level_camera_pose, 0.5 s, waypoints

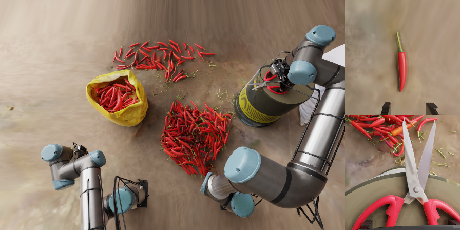R 467 763 421, 0 100 0, -25 0 97, 88. L -552 994 74, 1 100 0, -37 1 93, 45. Camera 1131, -5 94 32, 100 6 0
R617691355500600500475500597088 L362748269501600500463501593045

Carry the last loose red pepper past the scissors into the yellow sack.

L353772263501600500459501591046
